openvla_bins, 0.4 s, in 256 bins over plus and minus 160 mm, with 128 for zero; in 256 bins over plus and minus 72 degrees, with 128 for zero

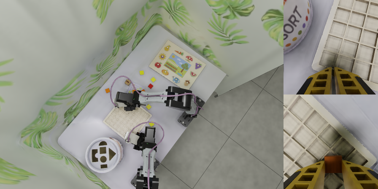R -96 63 1340, -33 20 92, -12 -98 17, 25. L -50 269 1306, -54 -4 84, 33 -93 17, 4. Camera 1352, 0 -18 -98

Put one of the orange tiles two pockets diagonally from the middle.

128 128 128 128 128 128 53 128 128 128 128 128 128 8
